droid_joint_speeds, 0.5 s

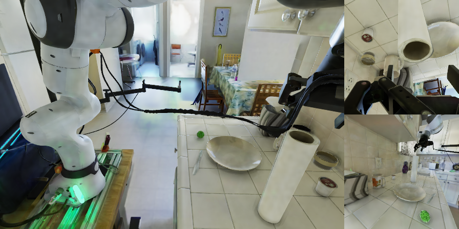R joints -21 18 -12 -73 34 89 -95, 626 -203 325, 22 45 -87, -89 45 1, 78. Camera 341 -504 490, 1 89 -46, 100 -1 1

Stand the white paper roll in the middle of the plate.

[0.03, -0.05, 0.00, -0.25, 0.01, 0.22, -0.02, 0.12]
